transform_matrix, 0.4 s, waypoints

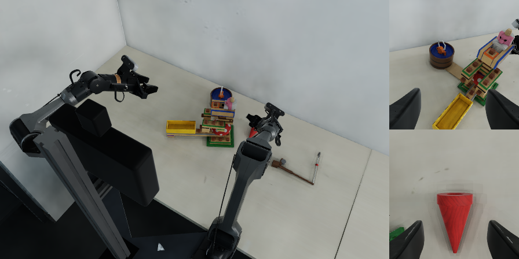R 529 -188 77, 51 34 -79, 5 -93 -37, 57. L 280 181 348, 78 -37 -51, -39 -92 8, 58. Camera -346 -411 1176, 51 33 -79, 53 -85 -1
right matrix: 0.857 0.051 0.513 0.529 -0.148 -0.929 0.339 -0.188 0.494 -0.367 -0.789 0.077; gripper: 0.057
left matrix: 0.494 -0.390 0.777 0.280 -0.139 -0.917 -0.373 0.181 0.858 0.076 -0.508 0.348; gripper: 0.058

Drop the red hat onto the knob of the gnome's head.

right matrix: 0.853 0.055 0.519 0.559 -0.149 -0.928 0.343 -0.168 0.500 -0.370 -0.783 0.031; gripper: 0.058
